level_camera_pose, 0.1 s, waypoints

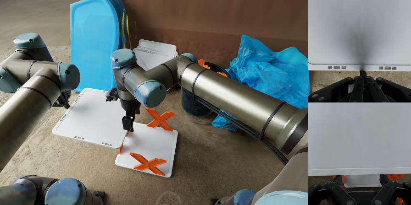R -83 581 414, 1 100 -1, 23 0 97, 88. L -391 565 487, -1 100 0, -23 0 -97, 0. Camera 853, 0 74 67, 100 0 0
R479645353501600499523500597088 L402641372499600500477500403000

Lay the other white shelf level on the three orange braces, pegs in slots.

R483646354500600500524500597088 L408643371500600500477500403000
